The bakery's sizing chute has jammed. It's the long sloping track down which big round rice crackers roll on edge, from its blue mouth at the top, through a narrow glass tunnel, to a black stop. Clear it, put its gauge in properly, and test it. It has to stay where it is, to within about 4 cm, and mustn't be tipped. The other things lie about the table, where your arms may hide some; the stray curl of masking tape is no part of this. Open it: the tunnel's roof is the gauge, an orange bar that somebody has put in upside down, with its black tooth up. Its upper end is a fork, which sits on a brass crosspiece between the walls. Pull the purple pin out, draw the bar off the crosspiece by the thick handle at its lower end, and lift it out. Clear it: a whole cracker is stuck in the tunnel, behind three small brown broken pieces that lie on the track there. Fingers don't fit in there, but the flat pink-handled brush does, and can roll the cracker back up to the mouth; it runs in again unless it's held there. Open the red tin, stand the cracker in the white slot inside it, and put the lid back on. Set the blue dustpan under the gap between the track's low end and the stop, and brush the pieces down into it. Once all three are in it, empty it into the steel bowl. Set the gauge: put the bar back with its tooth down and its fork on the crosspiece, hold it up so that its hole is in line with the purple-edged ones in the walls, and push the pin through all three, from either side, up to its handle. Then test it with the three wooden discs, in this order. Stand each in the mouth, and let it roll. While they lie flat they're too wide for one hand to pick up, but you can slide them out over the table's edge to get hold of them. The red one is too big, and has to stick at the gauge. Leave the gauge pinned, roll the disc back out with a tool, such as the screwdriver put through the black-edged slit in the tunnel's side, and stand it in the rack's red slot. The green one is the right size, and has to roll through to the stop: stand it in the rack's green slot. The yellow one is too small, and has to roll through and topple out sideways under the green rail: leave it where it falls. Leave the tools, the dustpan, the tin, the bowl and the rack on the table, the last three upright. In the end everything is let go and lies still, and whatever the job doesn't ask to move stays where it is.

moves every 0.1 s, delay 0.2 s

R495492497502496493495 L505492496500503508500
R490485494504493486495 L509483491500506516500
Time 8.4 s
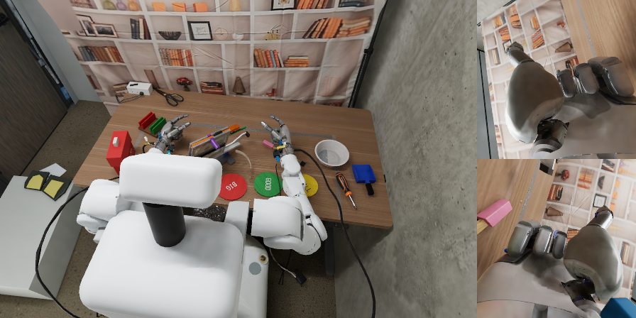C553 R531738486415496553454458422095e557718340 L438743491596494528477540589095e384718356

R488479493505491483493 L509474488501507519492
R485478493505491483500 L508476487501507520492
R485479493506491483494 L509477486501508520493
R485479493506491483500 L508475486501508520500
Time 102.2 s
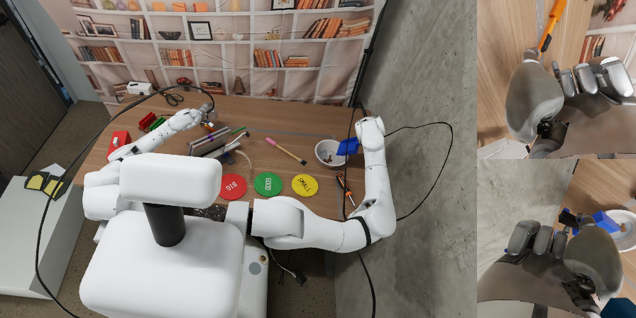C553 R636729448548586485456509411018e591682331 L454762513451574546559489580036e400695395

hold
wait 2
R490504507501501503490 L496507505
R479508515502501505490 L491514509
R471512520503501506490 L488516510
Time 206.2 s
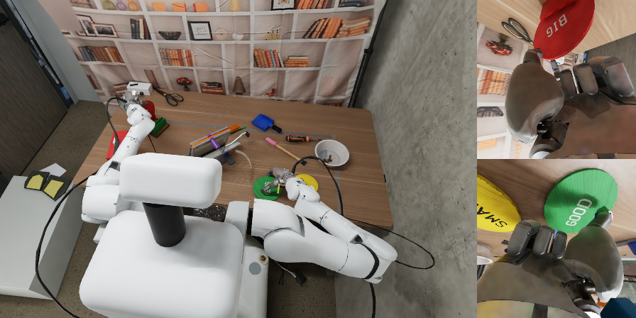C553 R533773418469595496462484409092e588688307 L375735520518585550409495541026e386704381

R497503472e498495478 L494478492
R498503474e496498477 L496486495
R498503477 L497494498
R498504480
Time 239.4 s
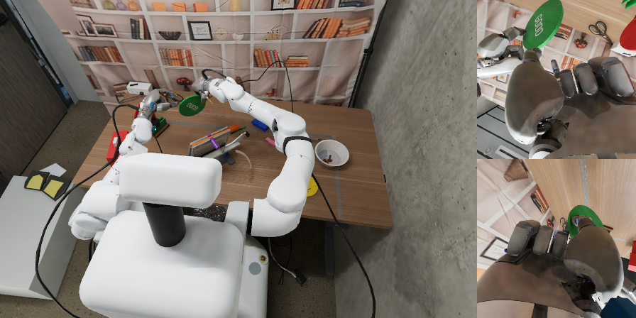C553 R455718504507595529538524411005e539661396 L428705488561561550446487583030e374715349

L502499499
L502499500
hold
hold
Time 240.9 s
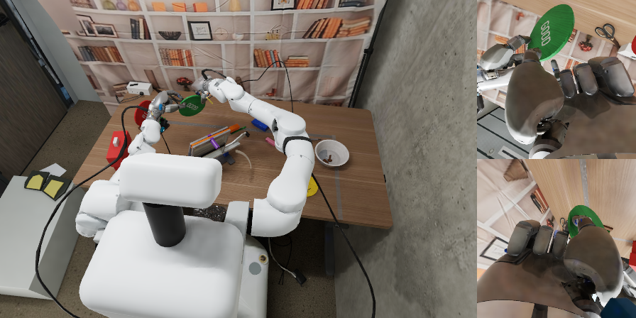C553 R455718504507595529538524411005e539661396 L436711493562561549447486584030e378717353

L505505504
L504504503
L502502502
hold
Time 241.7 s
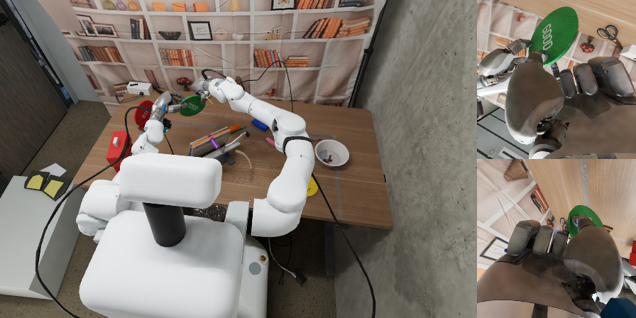C553 R454718504507595529538524411005e539661396 L438713494562561549448486584004e380717354

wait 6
R500500501500500500533
R500500501500500500533
R500500500500500500523
hold
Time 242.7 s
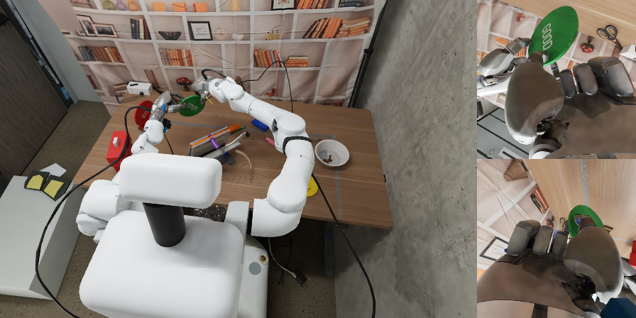C553 R455718504507595529537524410031e539661396 L438713494562561549447486584004e380717354

hold
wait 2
R499488496
R498475492
R501469493501501501500 L488505504498497500499
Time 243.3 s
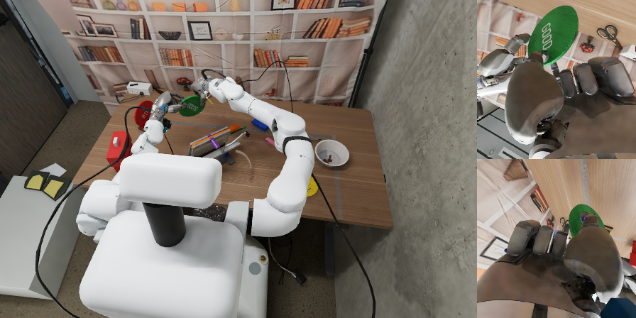C553 R454718503508596528538524410034e540661396 L438713494562561549447486584004e380717354

R505471495501502501500 L476510507497493501499
R513483497500504501500 L466512509496490502499
R517490500501506502500 L465511510497490502499
R519495501501506502500 L467511510497490502499
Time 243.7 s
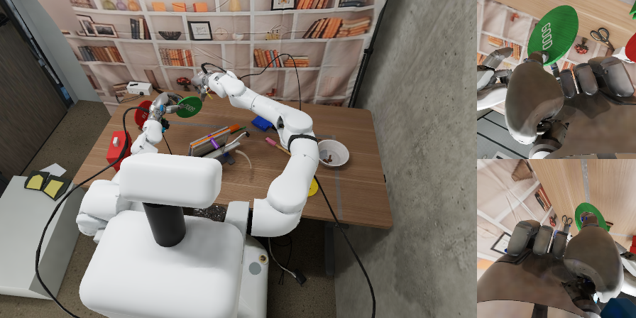C553 R457707501507595529534525410034e544658395 L431716496558563551441489580004e380717355

R524499502500507503507 L466511510497490502499
R530501503500509503507 L466510510497490502499
R535502504500511503505 L464511511497489503499
R533503502501511504506 L465511511497488502499
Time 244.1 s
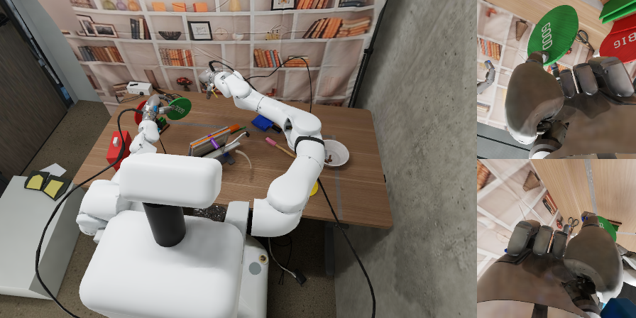C553 R467705503507595530523527407039e551659393 L418722499549567555431491572004e381717356

R533504500502510505506 L467510510498488502499
R535505500502510506500 L468510510498488502499
R520504499501506503500 L481506506499492501499
R520504498501507504505 L483505506499492500499
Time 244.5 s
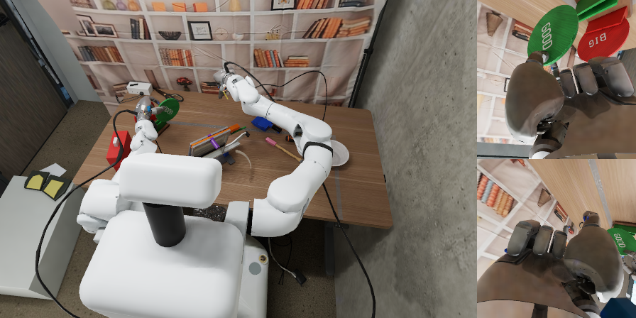C553 R482706504506595531506531405045e558662389 L403727503537571560420491560004e383717358

R526505496502509506505 L478507506499489499499
R537509497502511506500 L473510507499487499499
R533510494502510507506 L476507506499491496499
R531510492503510508506 L477505504499494494499
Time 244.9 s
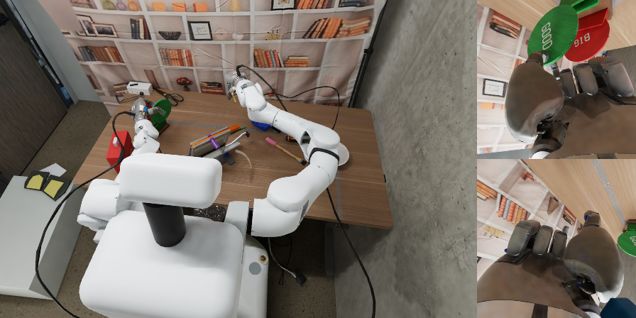C553 R494708504503594533492533406049e564667384 L395730505529572563413492549004e386718361

R531511491503510508500 L477504502499494493499
R529513489503509508507 L486503501499496496499
R530513488504509509506 L495500500
R530514488504509508500 L499498500
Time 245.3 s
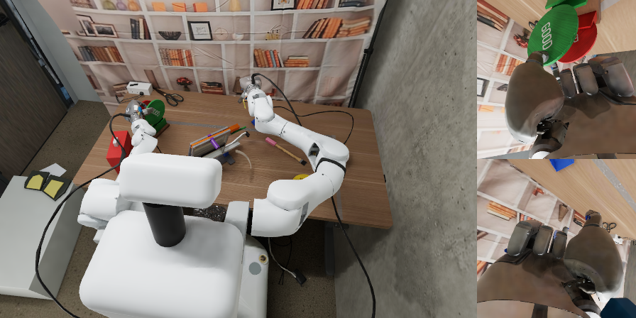C553 R506711502498592538476537410056e571673377 L388732506530571564409500542004e389718362

R528515486504508508506 L499499500
R527516484504508509506
R529517484503508509500
R527517482504507509507
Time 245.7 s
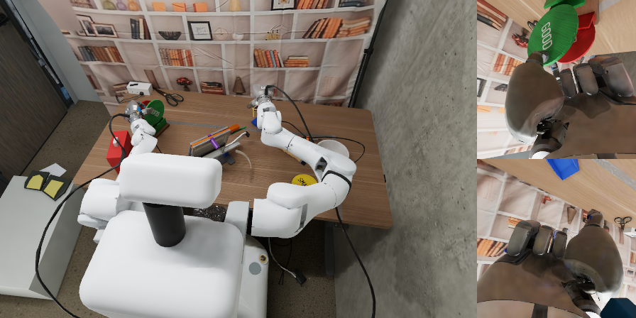C553 R519716497492589545460539417063e576681367 L388732506530571564409500542004e389718362

R527516481505507510507
R527520479504507510500
R525520478504506510507
R524519478504505510507
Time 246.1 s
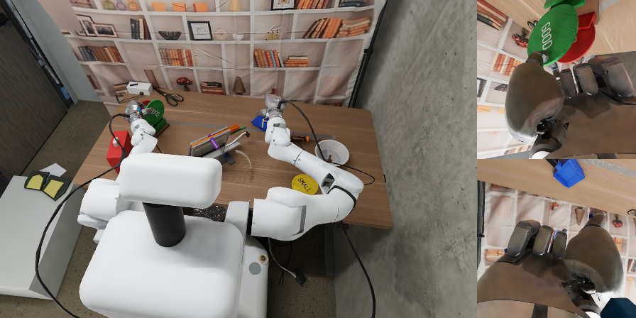C553 R530722490485584552447537424069e581687356 L388732506530571564409500542004e389718362

R524520477503505509500
R515513485502504505500
R513513485502503506506
R516514480503503508506
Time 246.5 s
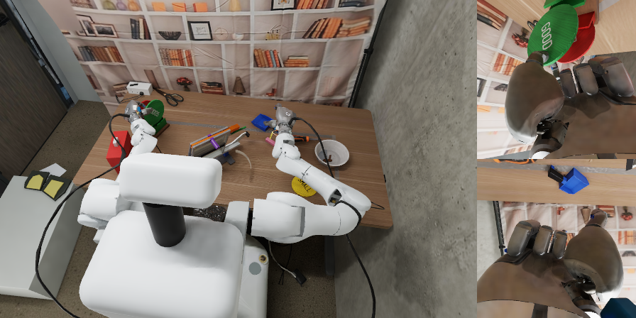C553 R539729482480580557437534430074e584691344 L388732506530571564409500542004e389718362

R524522475502504508500
R514515484501502505500
R513514483501502505507
R516515479502502507507e504501476
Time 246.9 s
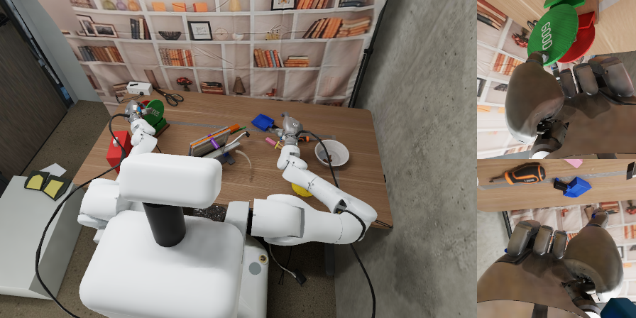C553 R546735475475576560432530434079e586691336 L388732506529571564409500542004e389718362

R521523473501502508500
R514516482500501505500
R514514482500501504506
R514514478501501506506
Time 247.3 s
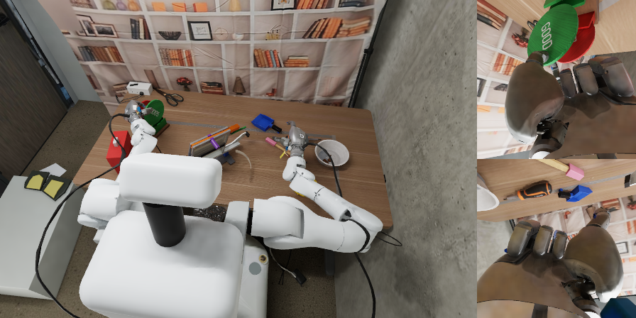C553 R552741467470572562428525436085e588691328 L388732506529571564409500542004e389718362

R519523472499501507500
R511517482499500504500
R512514482498500503500e501499484
R513515476498499505500e502495480
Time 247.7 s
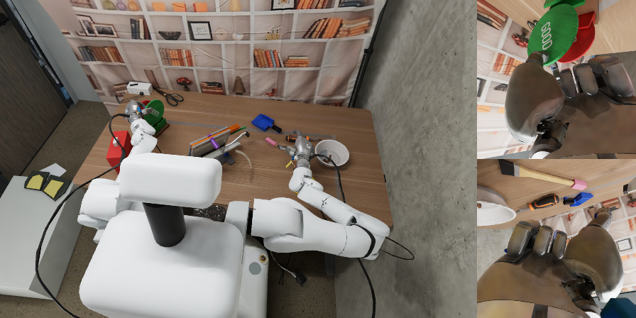C553 R557746459464569563425520436090e589688322 L388732506529571564409500542004e389718362

R517521470496499505500
R512515480497499502500
R511512481495498501500
R512514475493497502500e505484487
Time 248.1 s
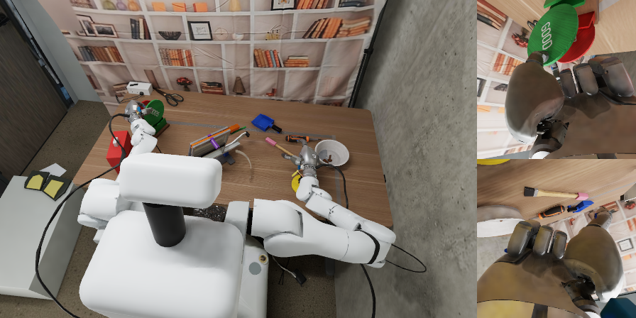C553 R562752450460569560425513435090e591684316 L388732506529571564409500542004e389718362

R515518470491496502500e505481485
R509512480495498501500
R511509482492497498500
R509510478488495498500
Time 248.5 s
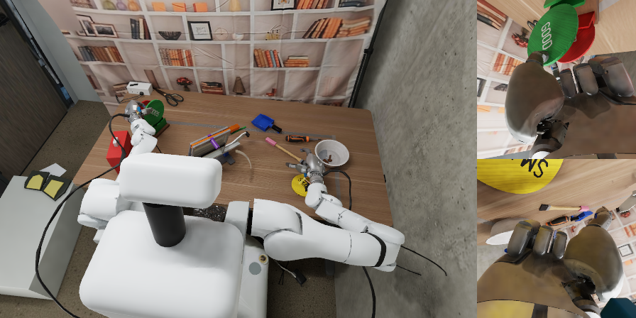C553 R566757441456573552428506431090e593677313 L388732506529571564409500542004e389718362

R508508481489495497500e503477496
R504506483489495496500
R508504485488496495500
R507500491491497495500e499497486
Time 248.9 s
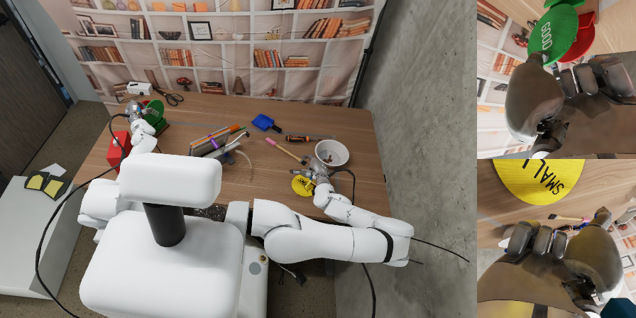C553 R569761433456582536433497426090e594669312 L388732506529571564409500542004e389718362

R506499492491497495500e498504484
R504499492490497496500
R504496496491497495500
R502497498495498497500
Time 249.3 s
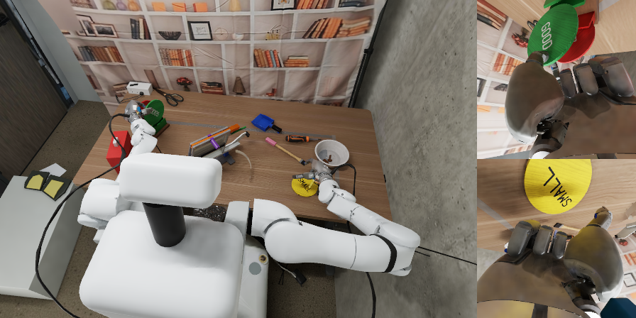C553 R571762429461590521436490424090e594668307 L388732506529571564409500542004e389718362

R501499496494498497500e498509493
R502501493491497495500e498510493
R502498496491497495500
R500496499494498497500
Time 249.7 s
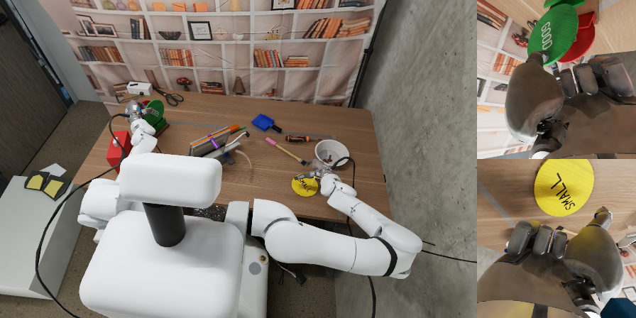C553 R573763426467594509438486423090e594668306 L388732506529571564409500542004e389718362

R501497501498499498500
Re499507497
R499501499e499507496
R498501499
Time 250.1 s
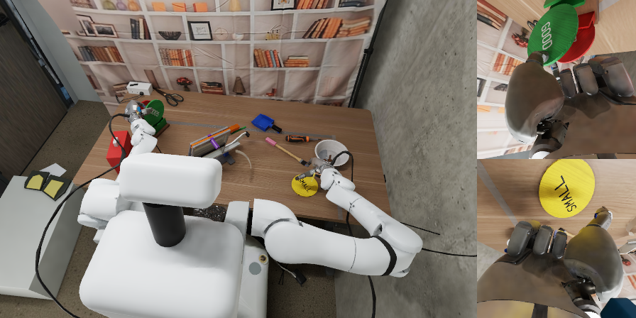C553 R574761426470595504439485422090e594668307 L388732506529571564409500542004e389718362

hold
hold
hold
R500510499 L499501501501499502499
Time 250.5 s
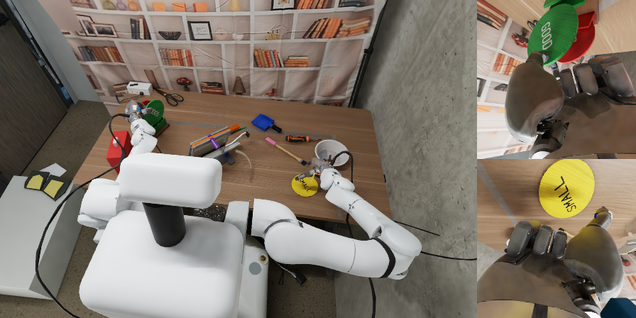C553 R573761426470595504439484422090e594669307 L388732506529571564409500542004e389718362

R500519499 L499503501502498504499
R500524498 L502503501
R500525497e496521500 L504503500
R500520498e494529493 L502510500
R498516498 L501519500
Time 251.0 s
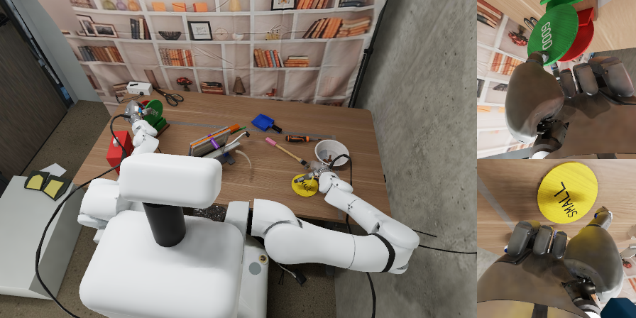C553 R574769426471596504440485422090e594671309 L387733506526571566408496540004e390719362

R500508502 L501527498
R501507501e494518495 L501528498
R500505500e493520492 L500523498
L500518499
